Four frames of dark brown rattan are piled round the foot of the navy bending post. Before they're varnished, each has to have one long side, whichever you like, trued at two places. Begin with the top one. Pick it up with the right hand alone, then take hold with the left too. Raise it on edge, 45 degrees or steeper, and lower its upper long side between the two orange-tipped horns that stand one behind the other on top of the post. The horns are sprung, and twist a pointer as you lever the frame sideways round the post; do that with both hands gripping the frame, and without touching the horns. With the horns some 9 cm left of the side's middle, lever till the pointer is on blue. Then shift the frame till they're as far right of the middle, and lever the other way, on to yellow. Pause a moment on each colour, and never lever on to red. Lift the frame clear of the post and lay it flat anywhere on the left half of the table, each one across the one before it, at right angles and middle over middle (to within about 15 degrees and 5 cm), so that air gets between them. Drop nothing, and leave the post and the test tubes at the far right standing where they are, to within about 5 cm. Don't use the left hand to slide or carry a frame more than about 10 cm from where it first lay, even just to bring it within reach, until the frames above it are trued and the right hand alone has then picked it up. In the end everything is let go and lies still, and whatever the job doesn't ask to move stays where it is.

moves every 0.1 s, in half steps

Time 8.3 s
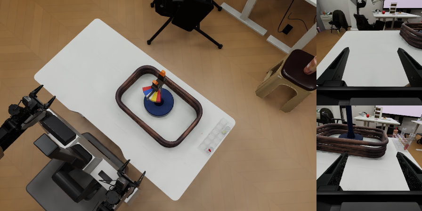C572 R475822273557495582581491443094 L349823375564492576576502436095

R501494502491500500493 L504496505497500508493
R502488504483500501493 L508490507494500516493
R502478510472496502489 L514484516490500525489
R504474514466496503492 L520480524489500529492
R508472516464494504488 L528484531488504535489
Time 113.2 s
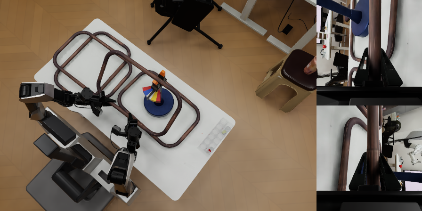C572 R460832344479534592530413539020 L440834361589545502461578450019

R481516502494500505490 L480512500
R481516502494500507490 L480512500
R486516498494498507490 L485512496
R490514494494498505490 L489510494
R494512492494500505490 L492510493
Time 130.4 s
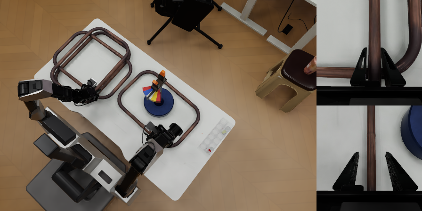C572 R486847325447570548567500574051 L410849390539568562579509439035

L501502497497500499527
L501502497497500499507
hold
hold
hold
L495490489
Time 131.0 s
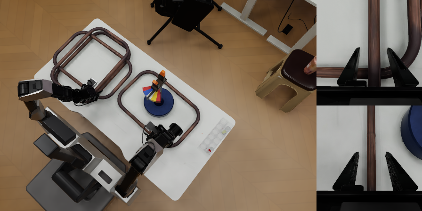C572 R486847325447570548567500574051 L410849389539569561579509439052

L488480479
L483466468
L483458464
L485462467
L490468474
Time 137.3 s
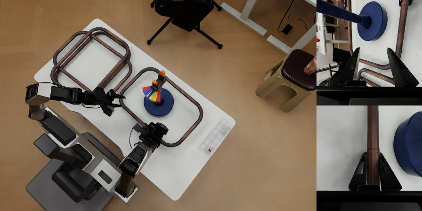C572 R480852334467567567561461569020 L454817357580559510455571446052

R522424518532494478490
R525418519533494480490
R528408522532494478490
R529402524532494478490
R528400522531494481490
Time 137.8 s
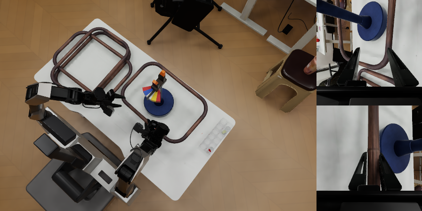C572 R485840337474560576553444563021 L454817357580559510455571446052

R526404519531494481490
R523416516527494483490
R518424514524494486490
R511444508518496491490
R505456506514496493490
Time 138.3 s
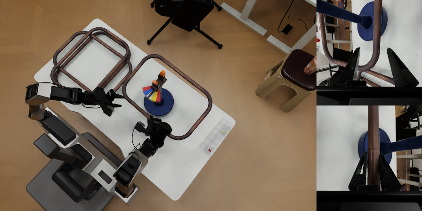C572 R489831339476554581548434558021 L454817357580559510455571446052

R502464504513496494490
R503464505513496494490
R503464505513496494490
R503464505513496494490
R502472504508498494490
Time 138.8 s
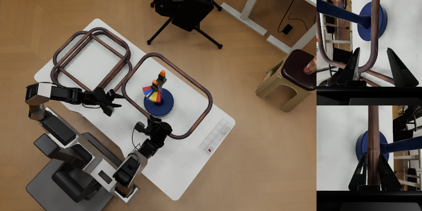C572 R489828339476552582546432557021 L454817357580559510455571446052

R501482502505498497490
R500492500
hold
hold
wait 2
R479500492 L500504500492500506500
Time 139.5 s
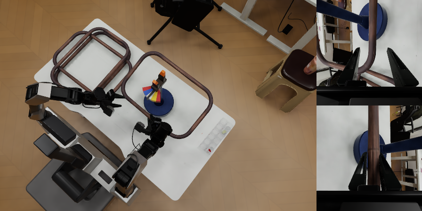C572 R489826339476550583545430556021 L453817357580559509454570445052

R459500484 L499510498485502511500
R450500479 L502510504479500517500
R449500480 L502512504475500518500
R471502489 L503512505475500518500
R487502495 L503514505475500518500
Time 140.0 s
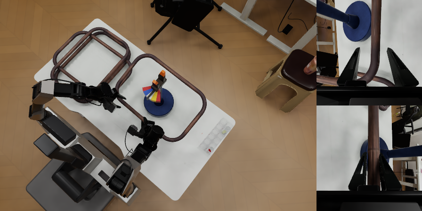C572 R480826336476550583545430555021 L453821356570571494444550434052

R498504501 L506514504475500518500
R498504501 L506516504477502517500
R498504501 L513524500480502514500
L518528500484500512500
L516526497489500510500
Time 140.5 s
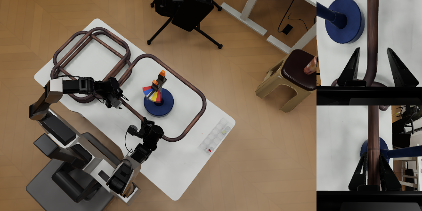C572 R480826336476550583545430555021 L455826356560578480437530428052

L514520498495498504500
L512514497
L511512495
L511510495
L510512493
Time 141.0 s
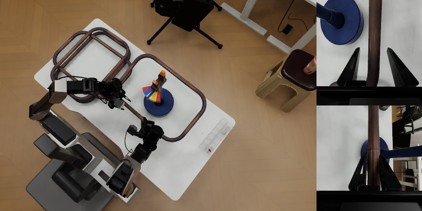C572 R480826336476550583546430555021 L457830356559578479437528427052

L510516493
L510510493
L505504496500500500460
L503500496500500500460
L500498496500500500462
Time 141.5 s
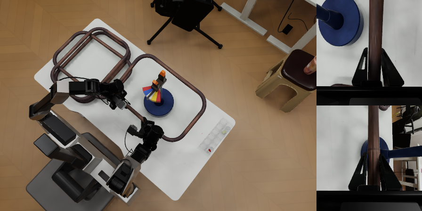C572 R480826336476550583546430556021 L459832356558579479437528427020

L500498496500500500479
L500498496500500500483
L502498495500500500483
L502498495499500498483
L500498496
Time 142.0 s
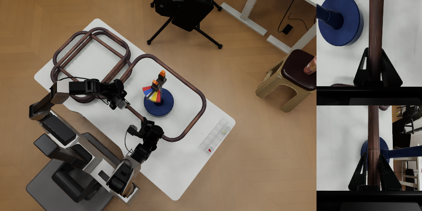C572 R480826336476551583545430556021 L459832356558579480437528427019

hold
hold
hold
R501490497505500496490 L503490496505500496490
R505482496510500493490 L506482493510500493490
R508470494515498489490 L509468491515500489490
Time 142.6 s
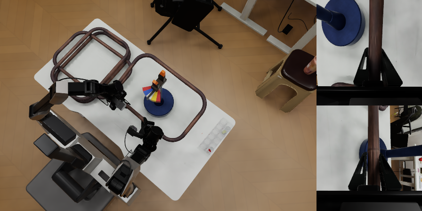C572 R481824335478548585543427553021 L459830355561578483439532428019

R510464493518498487490 L511464490516500488490
R512460492519498484490 L514460491517500485490
R513460494519498484490 L514462493517500485490
R514460496520498486490 L516458497517500485490
R513460499520498486490 L516458497518500487490
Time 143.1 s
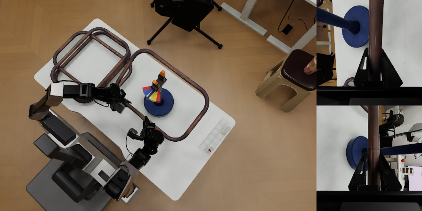C572 R484816334481537591533415541021 L462820355569572496445550433019

R516458497520498486490 L518458496518500487490
R517458494519498484490 L519458493517500485490
R516462488519498484490 L518460487517500485490
R516464483520498486490 L518462483517500485490
R515474466518498487490 L515472466516500488490
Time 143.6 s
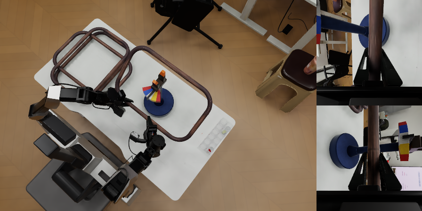C572 R488807332483524596522406527021 L467811352577563509453566442019

R514484454515498489490 L515482451515502489490
R506500446510498493490 L509498445509502491490
R502512453 L505510449505502496490
R498516459502500499490 L500516458
R498510468 L502512466
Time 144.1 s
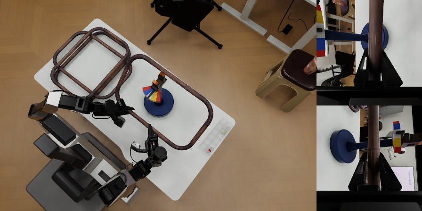C572 R489807321483518597517404521021 L468811342580559513456572446019

R500508476 L501508475
R500508480 L501508479501502497490
R499508483 L502508481
R499508483 L500508480
R499508483500498500490 L500508482
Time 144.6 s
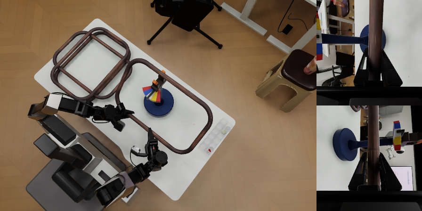C572 R489808317483518597516403520021 L468812338581557513457573446019

R499508483 L500508482
R498508486 L500506482
R498506490 L501504488
R497506495 L501504493
R499504498 L500504496
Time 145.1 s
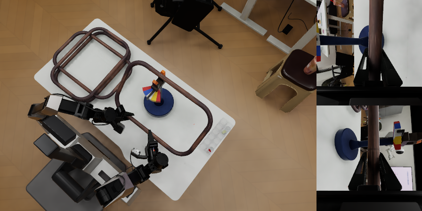C572 R489809315482517597516403520021 L468813336581557513457573446019

R497504499 L501502497
R497504499 L503502496
R499504498 L503502496
L501504497
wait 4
R499520498 L501518497
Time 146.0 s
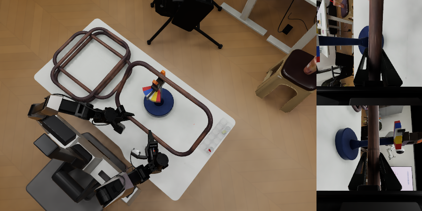C572 R489809315483518597516403520021 L468813335581557513457573446019

R501538497 L500536496499498503490
R499554498499498503490 L500552496
R499556498 L498558496
R499536498 L499536498
R497530499 L497530499
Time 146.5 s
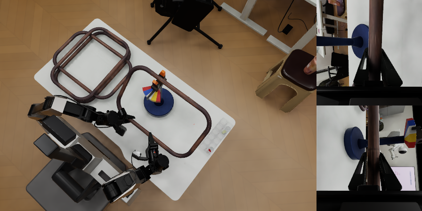C572 R489820314482518597517404521021 L468824335580559513456572446019

R498528501 L500530500
R498534501 L499532498
R496526500 L497526499
R497520499 L499522498
R498516501 L500518500
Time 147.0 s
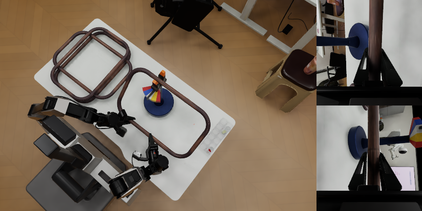C572 R489826314482518597516404521021 L468829335580559513456572446019

R498516501 L500518500
R498516501 L500518500
R498516501 L500518500
R498516501 L500520500
R498512501 L500514500
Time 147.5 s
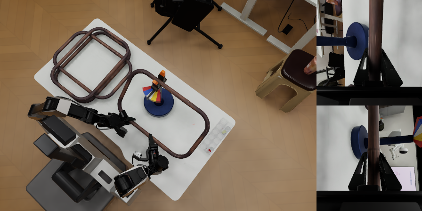C572 R489829314482518597516404521021 L468833335580559513456572446019

R498506501 L500508500
hold
hold
hold
R498500501498500501514
R498500501498500501507
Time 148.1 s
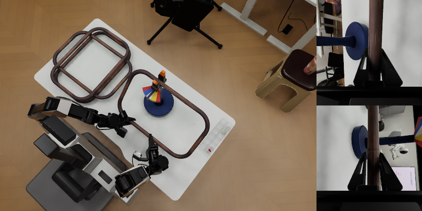C572 R489830314482518597516404521026 L468834334580559513456572445019

hold
L500496504
L500496504
L500496504
R503502501494502505500 L500498504
R503502501487502510500 L500498504
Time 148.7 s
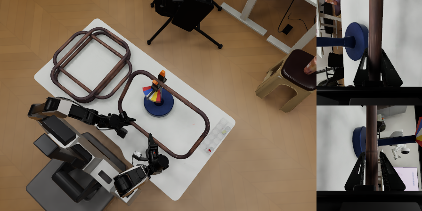C572 R489830315481520596519405524028 L468834334580559513456572446019

R502502504482502513500
R503504505480502514500
R503504505478504515500
R502504504478504515500
R500504504480502514500
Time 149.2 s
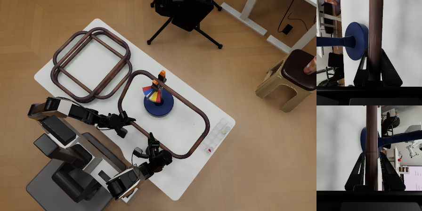C572 R489831316480534592531413539028 L468834334580559513456572446019

R500504504479502517500
R503504505479502517500
R503504505478502515500
R503504505482502513500
R503504505485502511500
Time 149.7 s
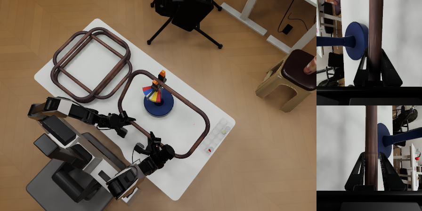C572 R489832317476547585541426552028 L468834335580559513456572446019

R501502502492500506472
R501502502497500504472
R501500502499500503480
R501500502501500502482
R503500501500500500482 L498500496
R502500499500502500482
hold
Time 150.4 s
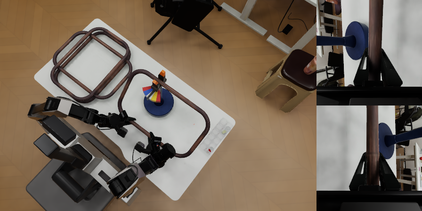C572 R489832317475549584543428554019 L468834335580559514457572445019

hold
hold
hold
hold
R492502506502506499490 L494502507501508497490
R484504512503514496490 L491504518503514496490
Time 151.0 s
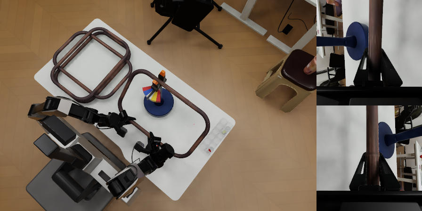C572 R488833317478548585545428553019 L468834336581558512456573448019

R473502517504518494490 L484504527502518495490
R469500519505518491490 L484504532502522495490
R466498521506518490490 L483502534502524495490
R464498522506520490490 L481500535502524495490
R462496522505520491490 L480500538500524496490
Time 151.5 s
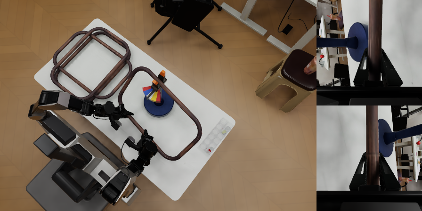C572 R481834322497548588552426542019 L464836344584555497449576459019

R460494523504520494490 L481496535498524496490
R458494524502520495490 L482496537499522498490
R459494526502520495490 L482496537499522498490
R460492528503518496490 L485496538499522498490
R462492527503516496490 L487494537499520498490
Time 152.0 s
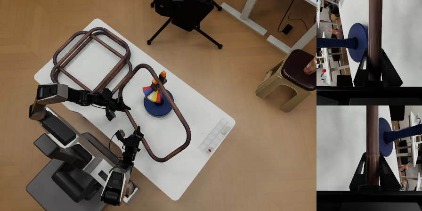C572 R472835327516548586558425531019 L460836351582554479442576470019

R474492521503508496490 L492496526499512498490
R480494518503506496490 L493496523500510500490
R483494519503508496490 L494496525500510500490
R483494519503510496490 L497496526499510498490
R488494517501508497490 L497498521499508498490
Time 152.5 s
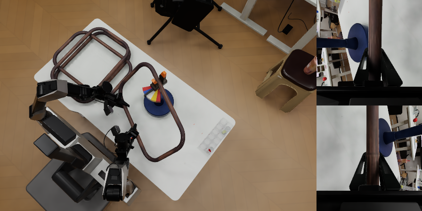C572 R468834330525547585560424525019 L458836355579554471439576476019

R490494516501506497490 L498498519500506500490
R488494517501506497490 L499498521500506500490
R488494517501506497490 L499500521499508498490
R488492517501506497490 L499498521499508498490
R493492512 L501500515
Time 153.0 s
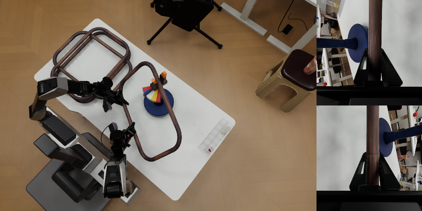C572 R466835332530548583562424522019 L457835358577554466438575479019

R495492509 L501500513
R499494507 L502498510
R499494507 L502498510
R499492507 L504498509
R499492507 L502498510
R499494507 L502496510
R499494507 L503498507
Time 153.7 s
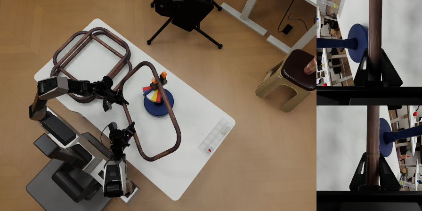C572 R466835332530548582561424522019 L457836358576554465438575480019

R498492505 L503498505
R500492504 L502498504
R499492503 L502498504
R499492503 L502498504
R499494503
R499494503
R499494503
R499494503
R499494503
R499494503
R499494503
R499494503
R499494503
R499496503
R499496503
R501496502
R501496502
R501496502
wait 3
R509496491503492501490 L504500489502492499490
R520496482503484501490 L507500477502484499490
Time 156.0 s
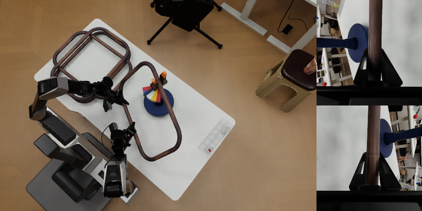C572 R467835331527548583560424525019 L458836357578554467438575478019

R536496468503478501490 L512500459502474499490
R545496463503472501490 L516500450502470499490
R549496464503470501490 L520500449502468499490
R550498465502470504490 L523500450502468499490
R554500468500472504490 L525500451500470500490
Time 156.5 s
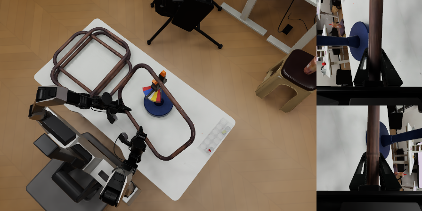C572 R477832325504545589549421537019 L463834348584553491448577462019

R555510467496474506490 L525506446500472500490
R542522476494472510490 L515514453500472504490
R530532484489474514490 L504522461499472507490
R492542506484482517490 L472528487500482509490
R459542526484488518490 L446530512500490509490
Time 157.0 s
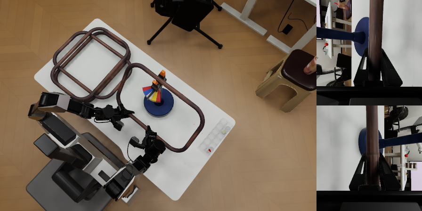C572 R485829326485542590536418544019 L465832345586549514463579451019

R432542534486492518490 L428528525501496511490
R425540533487496515490 L423526529501500511490
R440540519486498513490 L440526517498504510490
R440544517484498514490 L439528516498504510490
R435544522484498514490 L433528523498504510490
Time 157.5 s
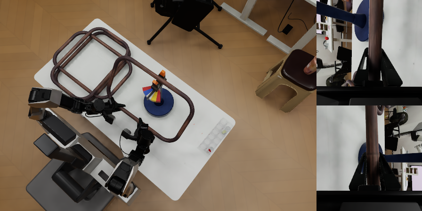C572 R473829337482541590536418544020 L452832355585549518464579451019

R440542517486498513490 L439528516499504512490
R446540512485498511490 L446524512498504510490
R451540510485498509490 L451524510498504510490
R455540508485498509490 L453524509498504510490
R462538504486498509490 L461524505499504507490
